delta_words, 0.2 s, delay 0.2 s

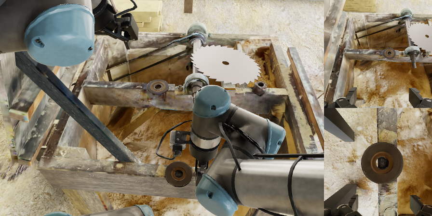R 88 708 372, 0 100 1, 11 -1 99, 88. L -134 348 500, 3 89 45, 100 0 -7, 87. Camera 753, -3 75 66, 100 4 0

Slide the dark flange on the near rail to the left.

R left 4 down 11 near 2 tipaway 0 L open 1
